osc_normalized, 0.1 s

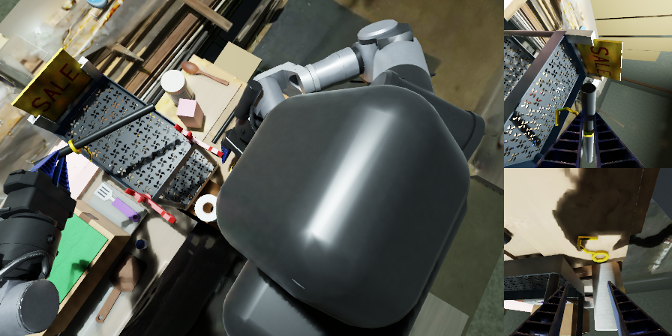R 255 -87 65, 10 50 -86, -97 25 4, 54. L 495 109 400, 60 -64 -48, 43 -26 87, 14. Camera 113 25 950, 10 -16 -98, -86 -51 0

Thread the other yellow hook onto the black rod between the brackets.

[-0.030, 0.020, -0.034, -0.010, -0.006, 0.023, -0.04, 0.000, 0.000, 0.000, 0.000, 0.000, 0.000, 1.00]
